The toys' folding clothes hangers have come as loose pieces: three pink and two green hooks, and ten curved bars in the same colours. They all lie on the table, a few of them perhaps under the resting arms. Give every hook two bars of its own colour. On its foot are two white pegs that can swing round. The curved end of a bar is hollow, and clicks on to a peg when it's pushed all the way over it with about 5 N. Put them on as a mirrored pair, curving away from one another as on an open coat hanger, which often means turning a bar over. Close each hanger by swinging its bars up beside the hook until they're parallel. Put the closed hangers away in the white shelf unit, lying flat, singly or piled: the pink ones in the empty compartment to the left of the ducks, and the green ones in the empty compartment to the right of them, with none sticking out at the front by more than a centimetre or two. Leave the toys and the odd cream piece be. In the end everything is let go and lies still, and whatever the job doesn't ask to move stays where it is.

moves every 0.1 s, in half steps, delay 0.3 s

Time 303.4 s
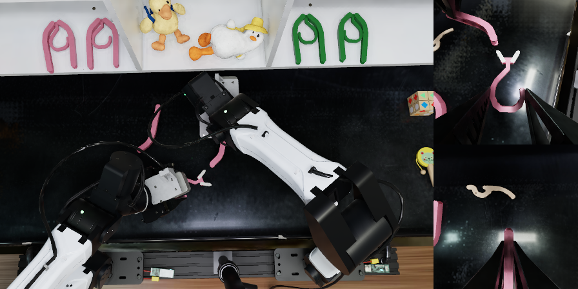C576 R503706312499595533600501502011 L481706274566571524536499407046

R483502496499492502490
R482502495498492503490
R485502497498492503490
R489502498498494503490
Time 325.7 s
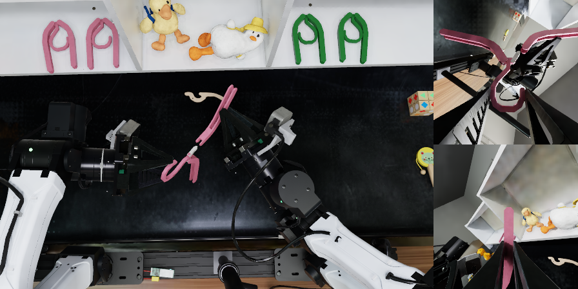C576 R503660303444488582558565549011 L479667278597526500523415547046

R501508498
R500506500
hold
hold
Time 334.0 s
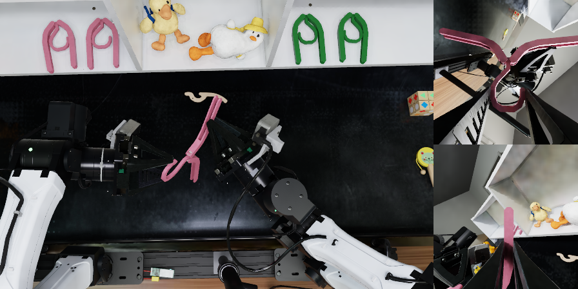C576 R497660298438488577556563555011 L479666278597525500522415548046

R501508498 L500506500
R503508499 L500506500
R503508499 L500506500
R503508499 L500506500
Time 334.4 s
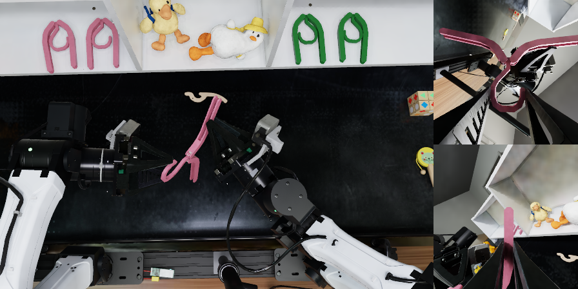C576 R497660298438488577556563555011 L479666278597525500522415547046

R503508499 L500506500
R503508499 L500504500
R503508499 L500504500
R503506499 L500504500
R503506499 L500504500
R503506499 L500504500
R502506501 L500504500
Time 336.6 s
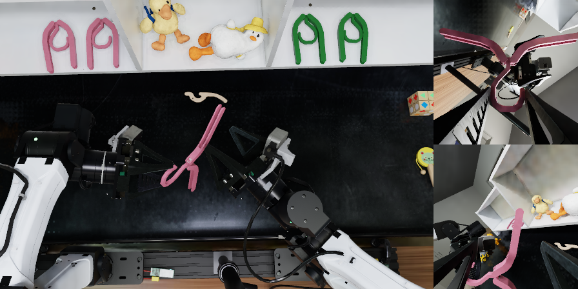C576 R502664291430491571552562559086 L478671276596527494526418551046

R508538488503448485500 L475524520572530507490
R505542489503448485500 L473524518569530507490
R501538491504450486500 L472524517567530508490
R498528499510452488500 L472526517565530507490
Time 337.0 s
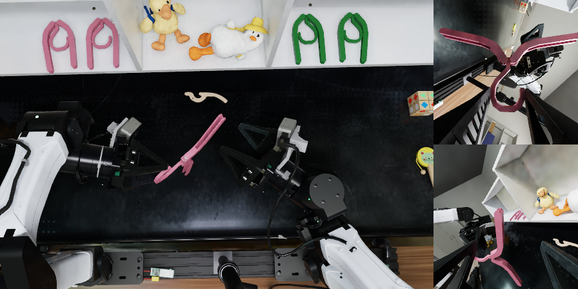C576 R507669292417494556542560568086 L475676278594531489533408523046

R496518507515454488500 L473528516562530507490
R492516512518456488500 L473528516559530508490
R490516512519458489500 L472528517559530508490
R489514517523460491500 L470528521559530508490
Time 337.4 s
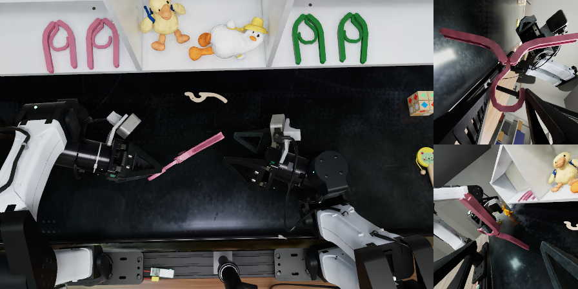C576 R506679290405502531525562574086 L472681279592537485537407492046

R487512520527460492500 L470528521558530510490
R483510522533460493500 L471528519558530510490
R481502526547460497500 L473524518557530509490
R475500527559458501500 L475520517557530509490
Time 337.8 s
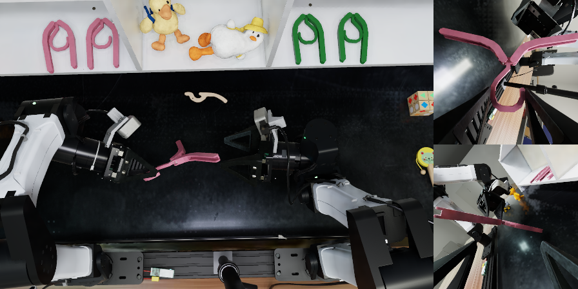C576 R503686289400509505509568573086 L468687280588544482536414464046

R472502527566456505500 L477518516554530509490
R468510527566454505500 L480514516554528509490
R462516525566448505500 L482510512542522506490
R457522525563444506500 L483508511531516504490
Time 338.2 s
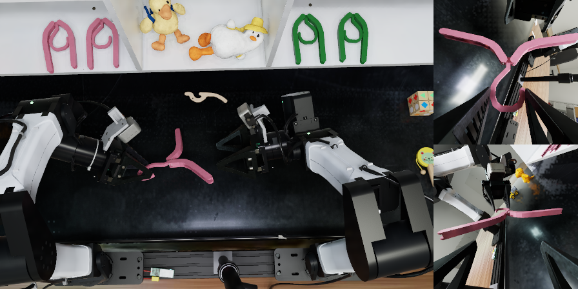C576 R500690288402513483498576565086 L465691282583552483532428438046

R460528521565454507500 L485506509519508503490
R465536517564468511500 L485508509513504502490
R477526509546482506500 L488504507507502500490
R481518511526492500500 L491502503
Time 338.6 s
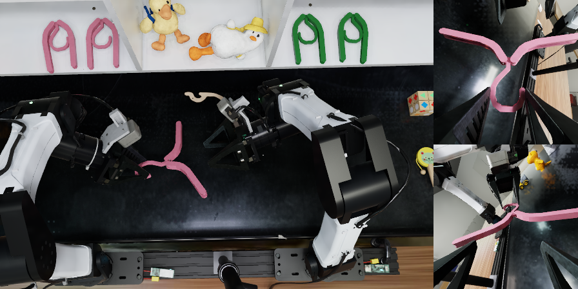C576 R495690289407514465487575565086 L463694283580557483527441424046

R466512504514498497500 L493502503
R449508493504500493500 L495500504
R445494478489502488500 L496500502
R449482479480506487500 L496500502
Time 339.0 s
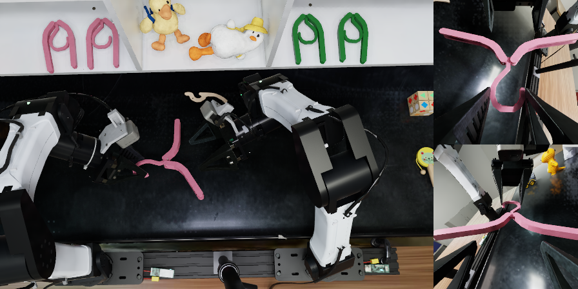C576 R488696290411518457472552580086 L462695284580559485525445421046

R458484484477508485500
R464488486475508484500 L502496501
R468490491479506484500 L503496502
R472492496485506486500 L503494502
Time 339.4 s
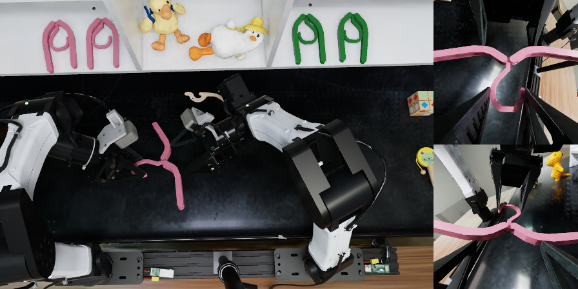C576 R477697287412519457468544584086 L461696284579560485526445420046

R476492501492506490500 L505494503
R479492503497508493500 L505494503
R482492502500508493500 L503494502
R485492505498508492500 L503496502
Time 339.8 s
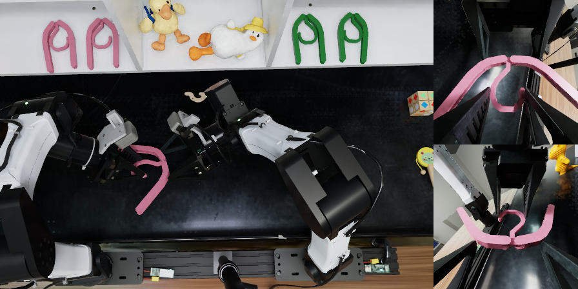C576 R472697284413518455470553579086 L461696284579560484526445420046

R484492506502506494500 L502496504
R486492507503506495500 L502496504
R486494507505506496500
R485494509505506496500
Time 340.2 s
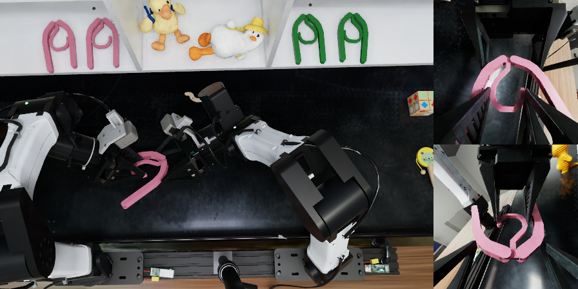C576 R469697283413518455471556578086 L461695284579559485526445421046

R489494509505506496500
R493494510506506499500
R495494511507506500500
R498494511506504499500
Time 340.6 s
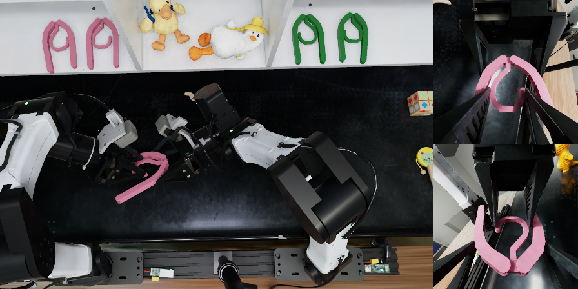C576 R467697282413519455472557578086 L461695284580558485525445421046

R498494511506504499500
R498494511507504500500
R498492513507504500500
R498492513507504500500
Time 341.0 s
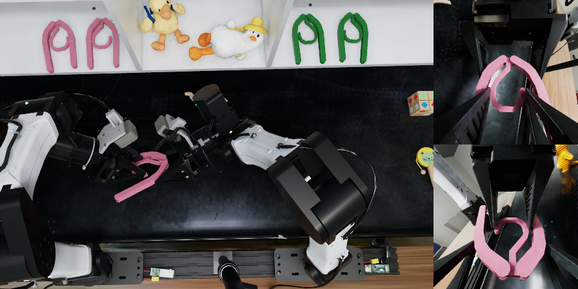C576 R466697282413519455473557578086 L461695284580558485525445421046

R498492511507504500500 L498504499
R498492511506502502500 L498504496
R499492509 L498504496
R497494508 L498504496
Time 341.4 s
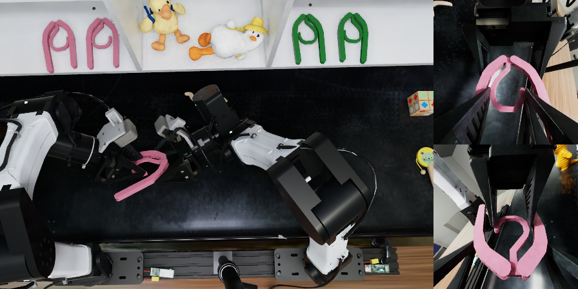C576 R466697282413520456474557578086 L461695284580558486525445420046

R497494508 L499504494
R498494506 L499504494
R498494506 L499504494
R499496504 L498504496
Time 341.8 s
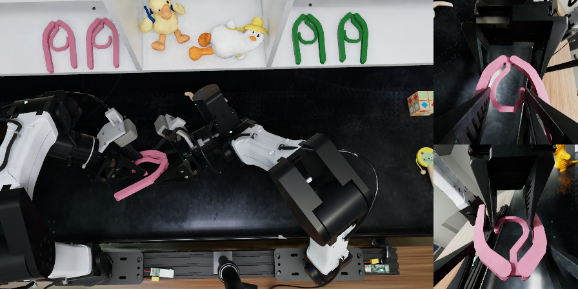C576 R466697282412521457474556579086 L461695284580558486525445420046

L501502496
hold
hold
hold
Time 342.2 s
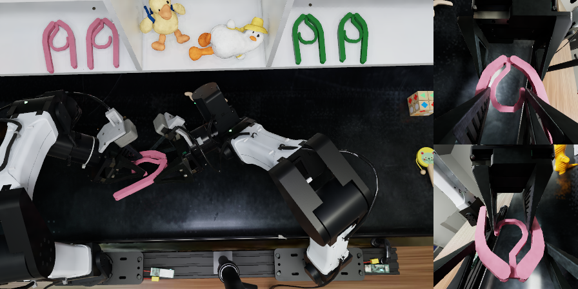C576 R465696283412521457474555580086 L461695284580559486525446420046

R526502508500500500506
R549500513500500500506
R564496523506500506500
R565488528514498512500
R559484522519502510500 L476498515503486507490
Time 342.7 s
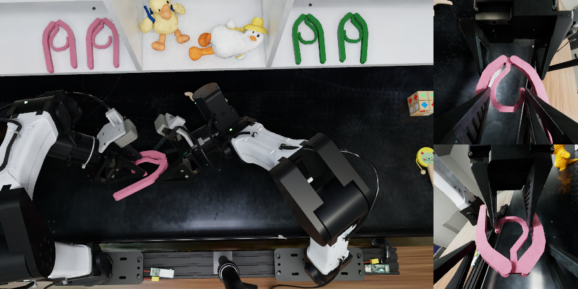C576 R468697283413522456476559577090 L461695284580559485526446420046

R556486517524508507500 L452496533505474515490
R557490509520514499500 L428492544506462520490
R562500497510518488500 L422486547506460523490
R565514492502520482500 L418482549508458524490
